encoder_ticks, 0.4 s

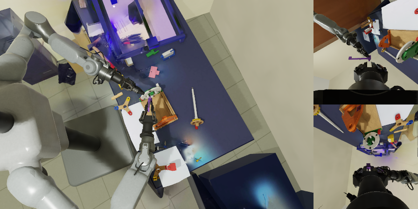R joints 25 28 -86 99 -109 -19 19, 531 -33 298, 41 89 -19, -91 40 -10, 20. L joints 15 -28 40 -118 62 3 6, 511 22 317, 64 -75 -20, 30 47 -83, 22. Camera 461 -308 1344, 9 23 -97, 93 -36 0
2330,2363,1073,3179,813,1833,2266,20,2222,1729,2498,705,2752,2084,2112,22

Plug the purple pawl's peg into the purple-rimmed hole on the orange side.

2330,2363,1073,3179,813,1833,2266,0,2229,1749,2498,694,2749,2086,2101,22
